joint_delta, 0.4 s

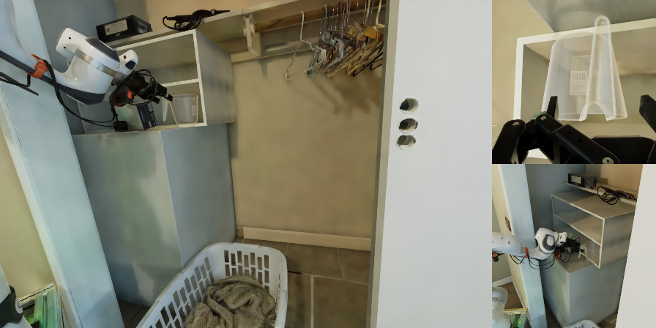R joints 1 -20 28 -128 -48 165 65, 548 333 118, 87 14 -47, -16 99 0, 83. Camera 152 -517 19, 69 69 -22, 70 -71 -8

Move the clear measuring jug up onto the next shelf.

R500500500500500500500460
